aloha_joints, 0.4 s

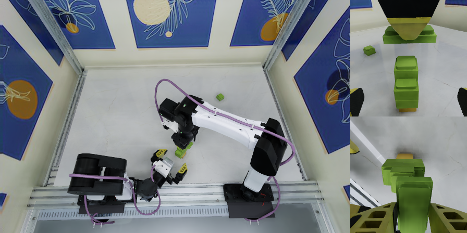R joints 55 101 88 -77 0 2, 186 -45 140, 0 0 -100, 79 -61 0, 30. L joints -91 104 10 83 -53 -8, 131 -1 98, 79 -61 -11, -61 -79 -1, 92. Camera -112 -6 851, 51 0 -86, -2 -100 -1
[-1.590, 1.813, 0.181, 1.446, -0.925, -0.131, 0.99, 0.960, 1.757, 1.535, -1.350, 0.003, 0.040, 0.33]

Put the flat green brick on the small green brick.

[-1.590, 1.813, 0.181, 1.446, -0.925, -0.131, 1.00, 0.990, 1.749, 1.494, -1.305, 0.001, 0.067, 0.20]
